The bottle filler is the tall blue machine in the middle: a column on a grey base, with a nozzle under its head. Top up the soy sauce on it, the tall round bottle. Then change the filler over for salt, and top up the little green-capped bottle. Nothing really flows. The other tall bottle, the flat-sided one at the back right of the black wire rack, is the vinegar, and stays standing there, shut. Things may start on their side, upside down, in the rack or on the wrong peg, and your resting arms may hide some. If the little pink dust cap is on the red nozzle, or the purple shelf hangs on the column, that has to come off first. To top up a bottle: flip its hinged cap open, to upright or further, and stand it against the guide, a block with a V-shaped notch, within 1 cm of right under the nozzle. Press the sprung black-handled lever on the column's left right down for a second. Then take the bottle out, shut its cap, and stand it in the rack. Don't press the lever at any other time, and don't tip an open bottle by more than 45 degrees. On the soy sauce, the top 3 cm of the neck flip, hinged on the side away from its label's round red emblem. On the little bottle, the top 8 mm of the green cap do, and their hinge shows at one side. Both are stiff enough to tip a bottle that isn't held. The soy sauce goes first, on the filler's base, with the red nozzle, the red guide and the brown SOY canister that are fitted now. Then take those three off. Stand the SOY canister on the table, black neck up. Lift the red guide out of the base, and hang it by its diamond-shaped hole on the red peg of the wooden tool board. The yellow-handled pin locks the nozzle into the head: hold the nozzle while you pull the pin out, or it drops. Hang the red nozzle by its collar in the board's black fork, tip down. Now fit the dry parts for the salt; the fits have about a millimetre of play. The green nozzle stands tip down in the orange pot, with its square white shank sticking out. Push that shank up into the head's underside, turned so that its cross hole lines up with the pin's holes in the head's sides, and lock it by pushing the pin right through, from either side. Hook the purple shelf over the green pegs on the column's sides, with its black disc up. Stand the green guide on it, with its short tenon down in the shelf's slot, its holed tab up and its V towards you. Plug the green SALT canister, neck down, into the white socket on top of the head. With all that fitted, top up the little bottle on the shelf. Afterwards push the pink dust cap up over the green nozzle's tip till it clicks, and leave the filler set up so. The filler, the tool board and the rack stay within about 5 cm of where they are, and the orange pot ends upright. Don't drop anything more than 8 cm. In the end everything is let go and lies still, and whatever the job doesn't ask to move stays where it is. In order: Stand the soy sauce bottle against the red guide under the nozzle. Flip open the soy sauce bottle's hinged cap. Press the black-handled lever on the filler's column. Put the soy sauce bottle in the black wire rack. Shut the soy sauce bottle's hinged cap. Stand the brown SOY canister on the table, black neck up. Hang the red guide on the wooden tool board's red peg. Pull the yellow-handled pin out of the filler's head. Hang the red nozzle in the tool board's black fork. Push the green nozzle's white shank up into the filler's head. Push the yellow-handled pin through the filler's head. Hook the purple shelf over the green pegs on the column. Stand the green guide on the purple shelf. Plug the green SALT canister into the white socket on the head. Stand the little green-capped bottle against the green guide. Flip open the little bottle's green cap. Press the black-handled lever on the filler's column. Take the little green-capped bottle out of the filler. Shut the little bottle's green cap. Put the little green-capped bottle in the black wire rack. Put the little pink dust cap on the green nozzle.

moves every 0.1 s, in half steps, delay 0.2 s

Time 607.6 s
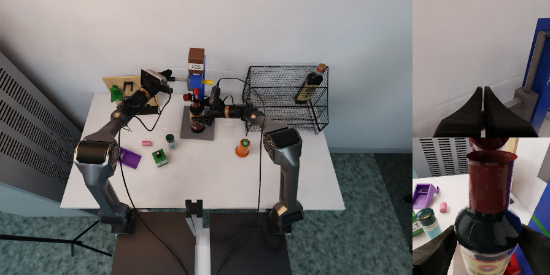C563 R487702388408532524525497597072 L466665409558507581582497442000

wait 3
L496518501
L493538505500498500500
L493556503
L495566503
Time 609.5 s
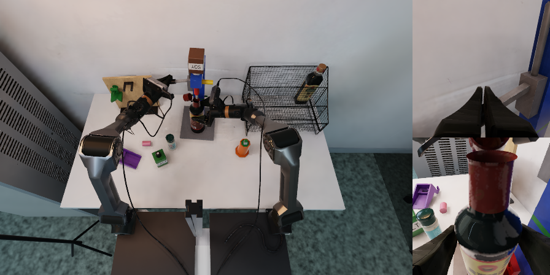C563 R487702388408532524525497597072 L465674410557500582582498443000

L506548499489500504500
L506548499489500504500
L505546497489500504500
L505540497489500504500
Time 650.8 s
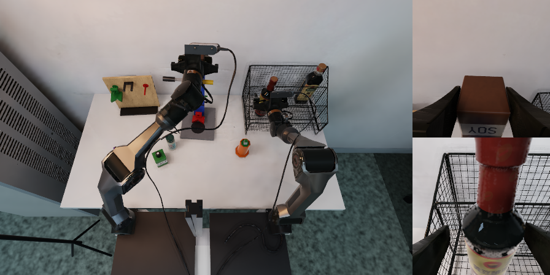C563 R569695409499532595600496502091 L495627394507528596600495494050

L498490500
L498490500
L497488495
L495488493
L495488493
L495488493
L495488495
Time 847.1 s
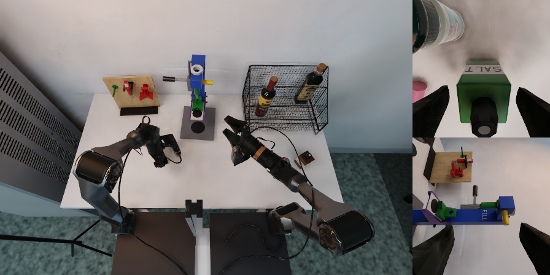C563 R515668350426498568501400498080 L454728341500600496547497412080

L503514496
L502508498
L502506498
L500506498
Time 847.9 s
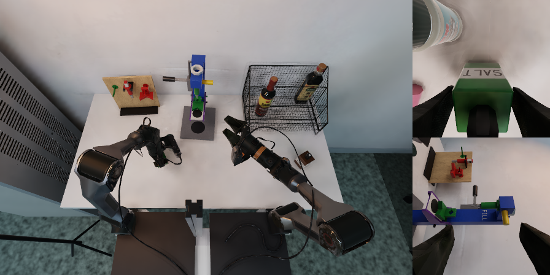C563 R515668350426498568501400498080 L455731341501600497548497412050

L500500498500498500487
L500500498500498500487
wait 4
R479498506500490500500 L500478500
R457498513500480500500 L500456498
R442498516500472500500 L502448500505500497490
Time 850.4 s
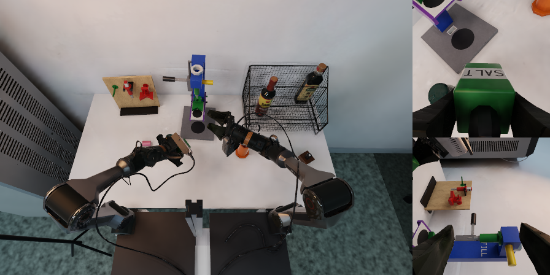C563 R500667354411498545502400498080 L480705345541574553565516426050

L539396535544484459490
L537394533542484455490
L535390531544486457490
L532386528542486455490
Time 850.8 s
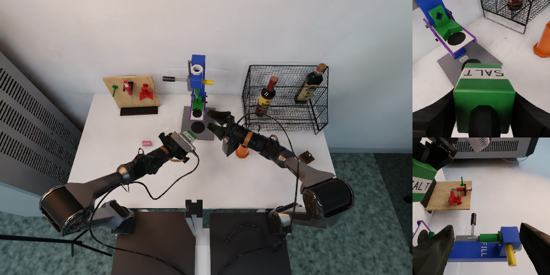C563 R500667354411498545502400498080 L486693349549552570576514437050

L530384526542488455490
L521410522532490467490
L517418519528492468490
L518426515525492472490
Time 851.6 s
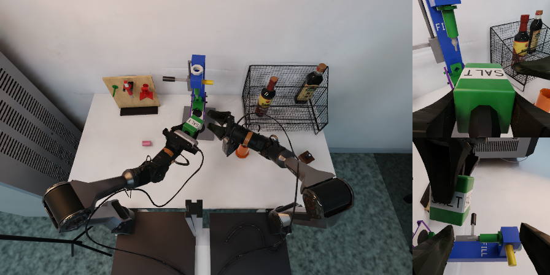C563 R500667354411498545502400498080 L491676352552519583584504446050

L510444510519496483490
L510444510517496485490
L511444508517498485490
L510444510517498485490
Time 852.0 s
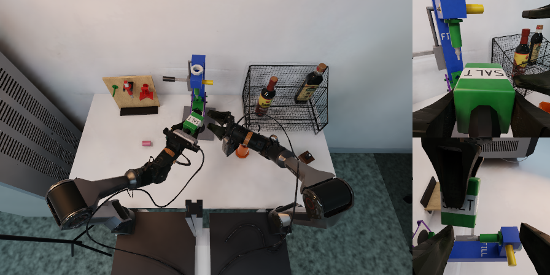C563 R500667354411498545502400498080 L492673353551512585586500448050

L510442510517498485490
L513444508519498485490
L511448506516500489490
L509452508514500490490
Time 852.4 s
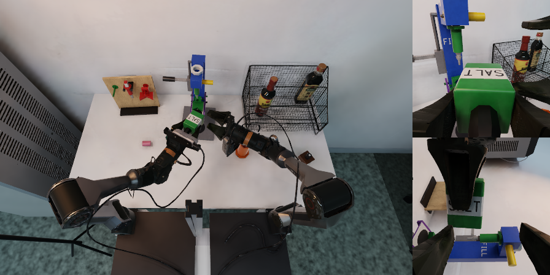C563 R500667354411498545502400498080 L492671353551508586586498449050

L507456507512500492490
L507456507514500492490
L507458505513500494490
L507458505513500494490
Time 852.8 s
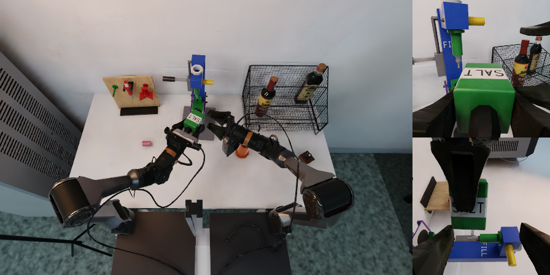C563 R500667354411498545502400498080 L492670353551506586586497449050

L505464505511500496490
L504476503509500497490
L502488500
L500496500
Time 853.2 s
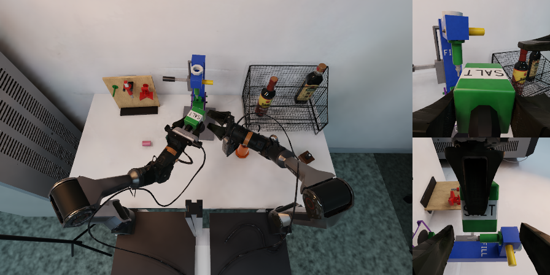C563 R500667354411498545502400498080 L493666354551501586586496450050

hold
hold
hold
R480502509502500500500
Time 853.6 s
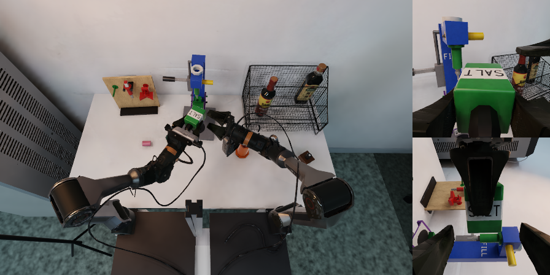C563 R500667354411498545502400499080 L493665354551500586586497449050

R465504514504498503500
R460502519506498503500
R464496520506500503500
R469490517506500503500
R473490516
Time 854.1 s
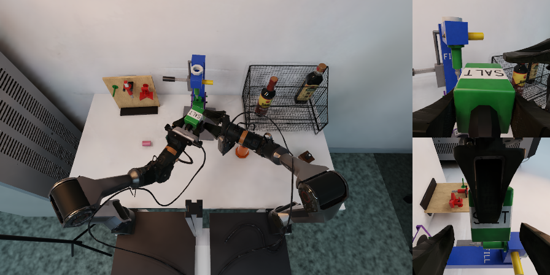C563 R495669356410497544502400498080 L493665354551500586586497449050

R479492515
R483494513
R485496514
R483498513
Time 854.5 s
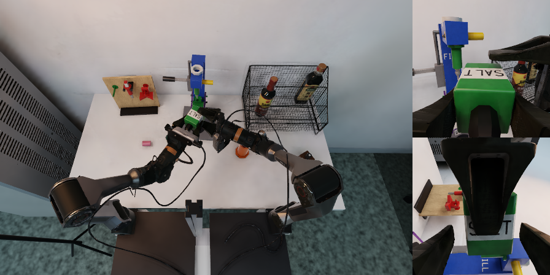C563 R491668358410495543504400497080 L493665354551500586586497449050

R483498513
R490498512
R494498509
R499500506
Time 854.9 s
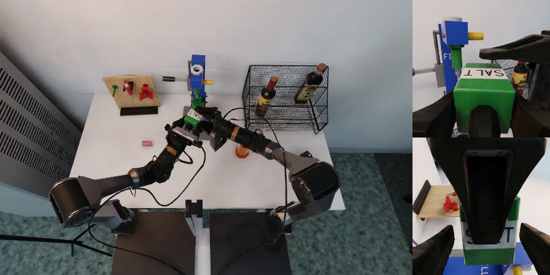C563 R489668359410495543504400497080 L493665354551500586586497449050

R499500506
R499498506500504500460
R499498506500504500460
R499500504500502500470
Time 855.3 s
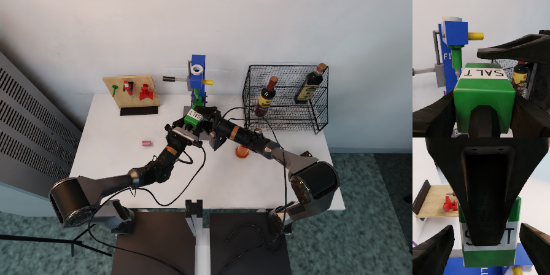C563 R489668359410495543504400497066 L493665354551500586586497449050

R500500502500502498487
R500500502500502498487
R500500502500500500486
hold
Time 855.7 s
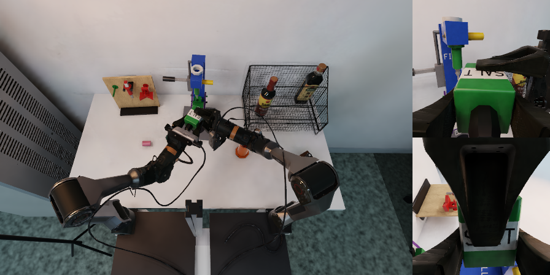C563 R489667359410495544504400497050 L493665354550500586586497450050

hold
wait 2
L502500498500500500530
L500500498500500500530
L502502498498500502521
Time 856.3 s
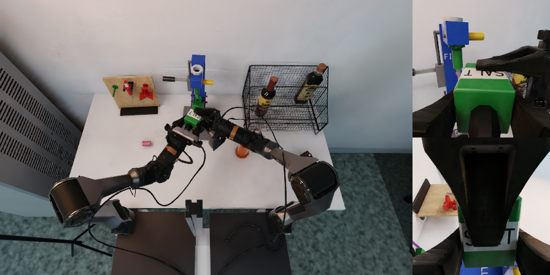C563 R489668360410496544503400497050 L493665354550499586586497450058

R499486494 L502508498
R499484494 L502508498
R499486494 L500510500
R499486496 L498508500
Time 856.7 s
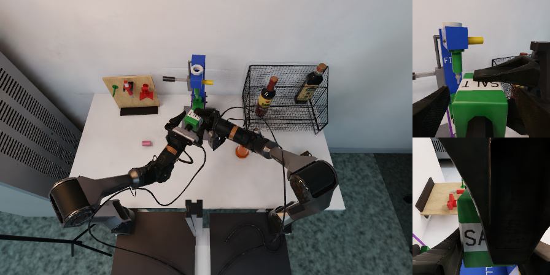C563 R489670360411498545502400498050 L493664354551498586586498449079

R499486496 L498504500
R501490496
R500492498
R500494498
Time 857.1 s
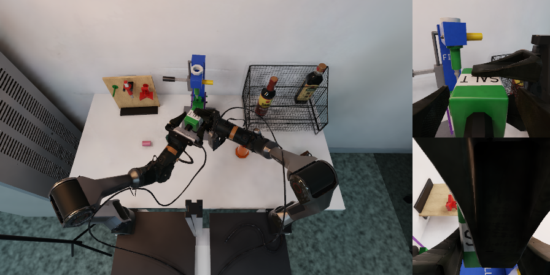C563 R489669360410496544503400497050 L494665354551500586586498449079

hold
hold
hold
hold
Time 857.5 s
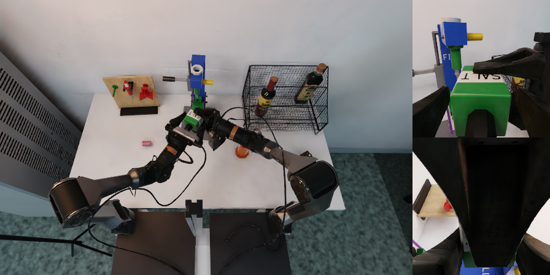C563 R489668359410496544503400497050 L493665354551500586586498449079

hold
L486502475
L474502451
L465506435
L463506435
L465504445
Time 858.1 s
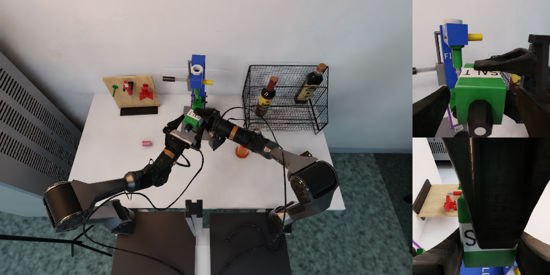C563 R489668359410496544504400497050 L491665348551501586586496449079

L467502454
R492486509510504492490 L475502467
R487472518519506483490 L480502476
R481460527531510473490 L488502488
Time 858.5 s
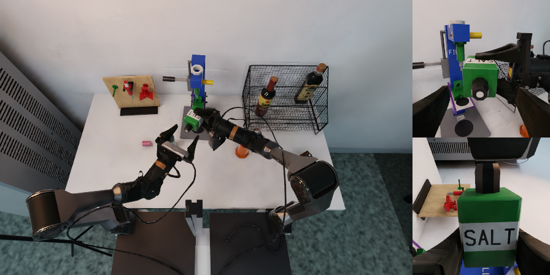C563 R489668360410496544503400497050 L486665339551500586586496449079

R476456530536512466490 L493502495
R474454532537514462490 L489520504494498509500
R474454534535516461490 L483536513485498516500
R474452532533518461490 L476558520474500524500
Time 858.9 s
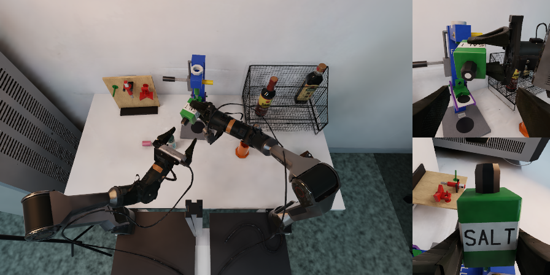C563 R484659365413501549486404476050 L484665338551502586586496449079

R472450530531520461490 L474572524467502529500
R475448526530524458490 L474574524464502530500
R477448524530526458490 L474572524464504530500
R485452528526528458490 L474570522465504528460
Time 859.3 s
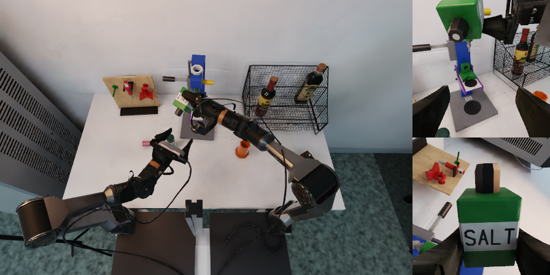C563 R479650370419508558465414462050 L480676343548525584587499450079

R491458531524530457490 L472572521463506528460
R498466536519532459490 L474574522463508528460
R503474541520534457490 L472578521460510530460
R511476544520536457490 L473576518461510526468
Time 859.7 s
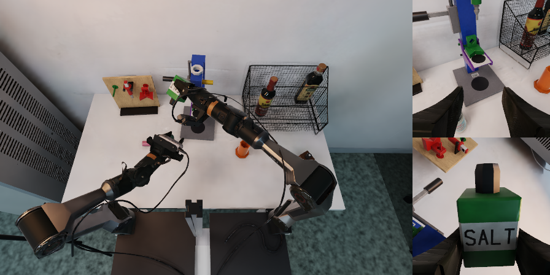C563 R477640374430513570444428458050 L475687347545547576586500449023

R516476545520536457490 L471572515461510524487
R522474547520538457490 L473566514466512518500
R527472545518538456490 L478560512469512515500
R533472546518540456490 L482548509474510510500
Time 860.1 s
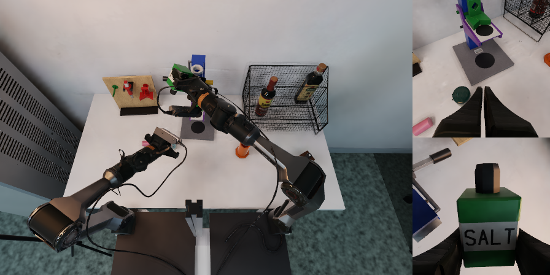C563 R478635380444517581428443462050 L470696350541565564584500446000

R535472547518540456490 L486540508478508508500
R538474547520540457490 L489534506483506507500
R541474546520540457490 L489530504486506508500
R543474544519540459490 L493522503491504505500
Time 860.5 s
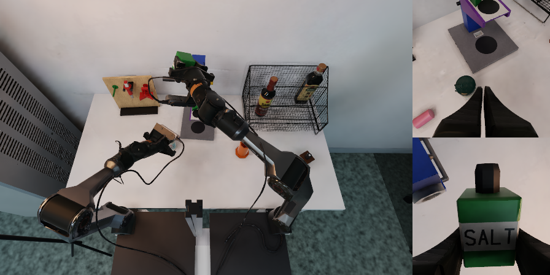C563 R483628389466517593411463474050 L468702352541574554582496443000

R544474540519538459490 L496516501493504503500
R534484528514528468490 L498510500
R529488521511526470490 L500510500
R525486519513526470490 L500510500
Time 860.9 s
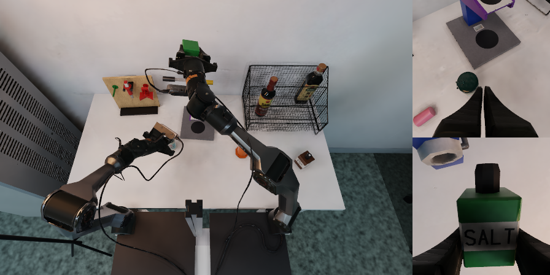C563 R488624394482512598403479485050 L467703352540575552581496442000

R522492514511522473490 L500510500
R521492510510520475490 L500508500
R519492507510520475490 L500504500
R515496505508520477490
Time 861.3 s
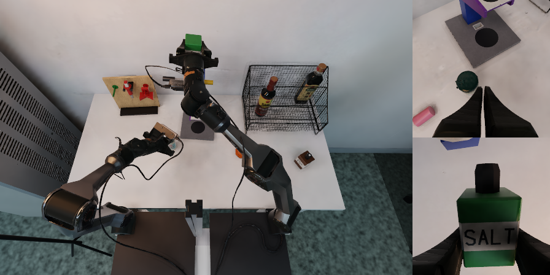C563 R490622397491508599401488492050 L467704352540576551581496442000

R514502502506518479490
R512512502501514484490
R512518502500512488490
R510520500500510490490
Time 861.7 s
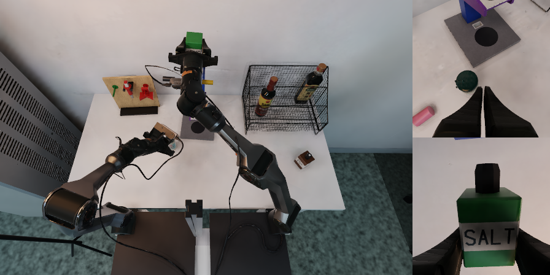C563 R491621398497505600400495497050 L467704352540576550581495442000

R510518500500508490490
R510518500500508490490
R513512498501508492490
R513504496503508494490
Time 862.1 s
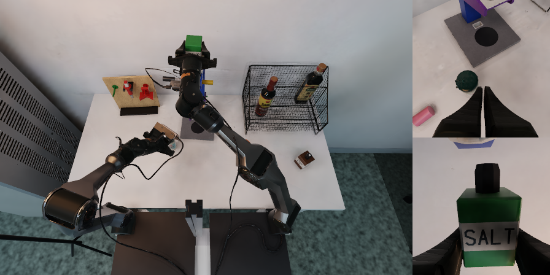C563 R491625398498507600400498499050 L467704352540576550581495442000

R513500496503506494490
R513496496503506492490
R513496496501506492490
R511496498503506492490
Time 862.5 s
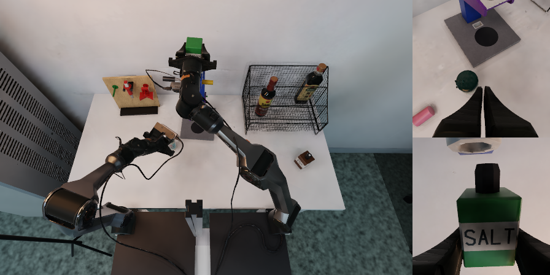C563 R491626398499507600400497499050 L467704352540576550581495442000

R511496498503506492490
R509496497501506494490
R509500497501504496490
R506500499
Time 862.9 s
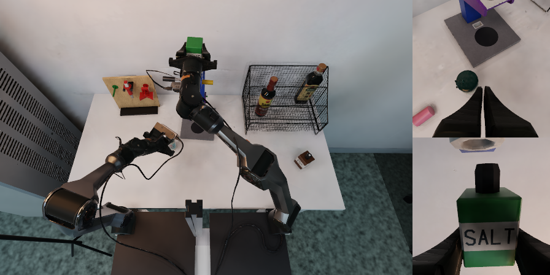C563 R492626398500506600400499501050 L467704352540576550581495442000

hold
hold
hold
hold
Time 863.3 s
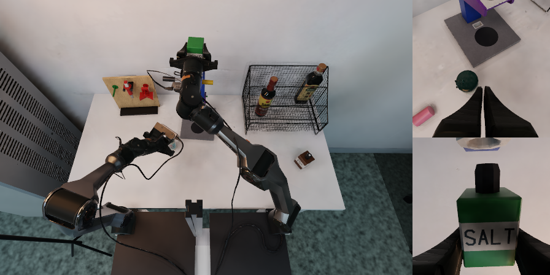C563 R492625398501505600400500501050 L467704352540576550581495442000

R500506498500500498490
R500512498499498496490
R500514498
R498514498
R496508499
R494502501
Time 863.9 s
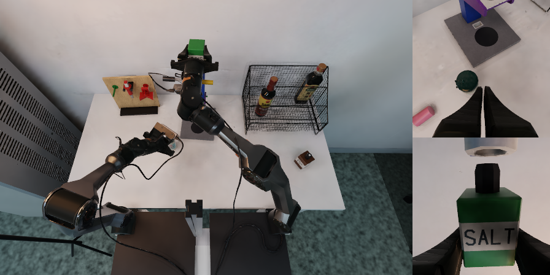C563 R493628397502507600400503502050 L467704352540576550581495442000

R494500501
R494498501
R494498501
R492498501
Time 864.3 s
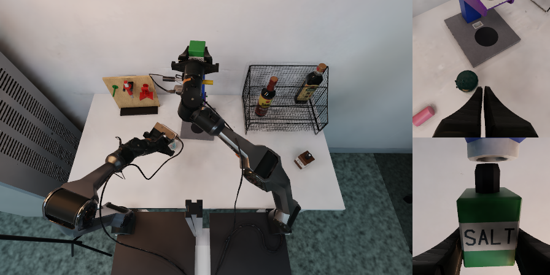C563 R493628397502506600400502502050 L467704352540576550581495442000

R494498501
hold
hold
hold
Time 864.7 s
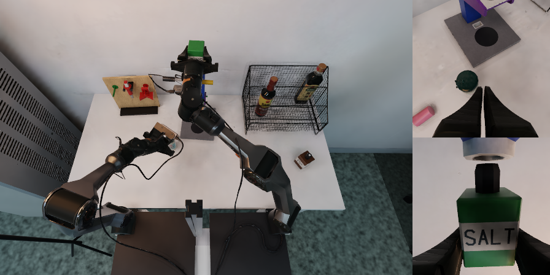C563 R493628397501506600400502500050 L467704352540576550581495442000

hold
hold
R498500500
R498500502
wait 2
R498502502
R498508502
R498512502
R498514502
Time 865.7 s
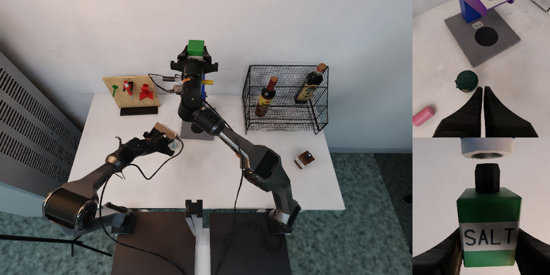C563 R492628397500506600400501500050 L467704352540576550581495442000

R498518502
R498516502
R500516500
R500516500
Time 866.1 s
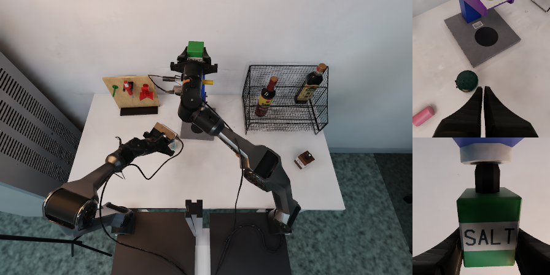C563 R492630398501506600400502501050 L467704352540576550581495442000

R500516500
R500518500
R498522500
R498524502
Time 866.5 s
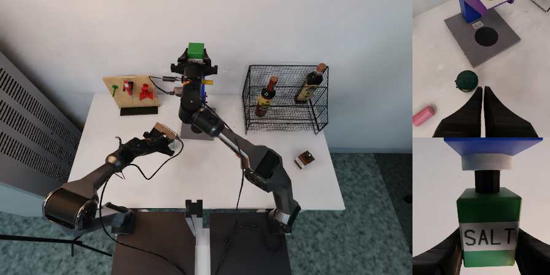C563 R492631397501505600400502501050 L467704352540576550581495442000

R498526502
R498528502
R498522502
R498514500
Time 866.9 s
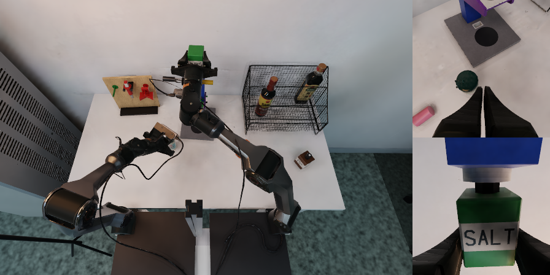C563 R492634397501505600400502501050 L467704352540576550581495442000

R498510500
R498508500
R498508502
R498508502
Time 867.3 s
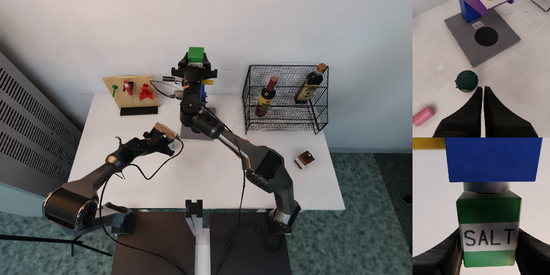C563 R492635397501505600400502501050 L467704352540576550581495442000

R498506500
R498504500
hold
hold
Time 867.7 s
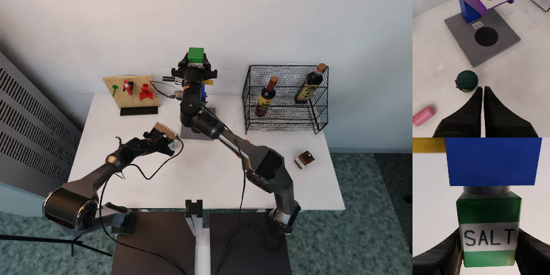C563 R492635397501505600400502501050 L467704352540576550581495442000

R498502500500500500530
R498502500500500500530
R500502500500500500521
R504506501
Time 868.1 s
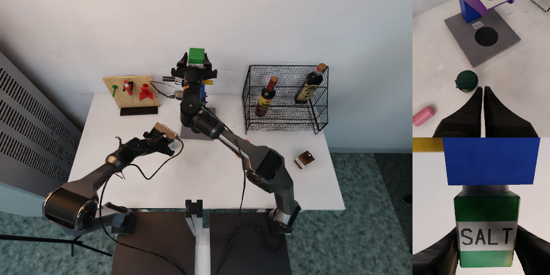C563 R492634397499505600400502499077 L467704352540576550581495442000

R504506501
R504506501
R504506501
R502504500
hold
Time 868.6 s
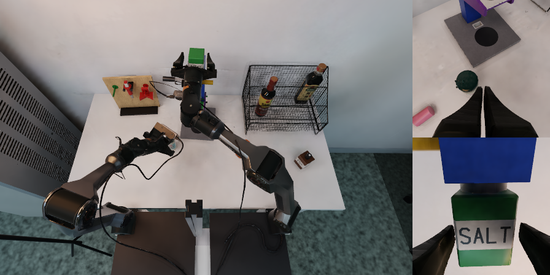C563 R492635397499505600400502499078 L467704352540576550581495442000

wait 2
R499502471
R498502441
R500502443
R498500441497498504500
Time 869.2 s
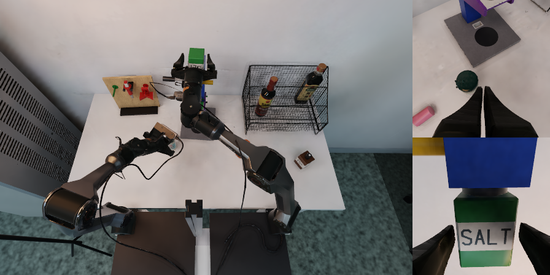C563 R491636392499505600400502499079 L467704352540576550581495442000

R500502441495494507500
R504510456489488514500
R503516470484482524500
R499522484481480525500
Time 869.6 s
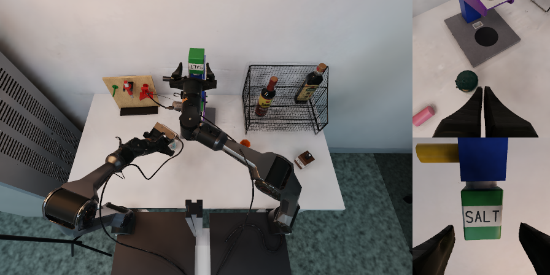C563 R491635384496507600400500496079 L467704352540576550581495442000

R495526491481480525500
R495526495484484520500
R497524495485486518500
R497522495487488516500
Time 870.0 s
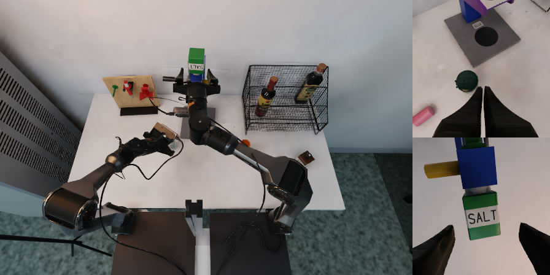C563 R491638381485515598402486487079 L467704352540576550581495442000

R498522498487490514500
R499530496484488520500
R497540493479484525500
R498554489474482532500
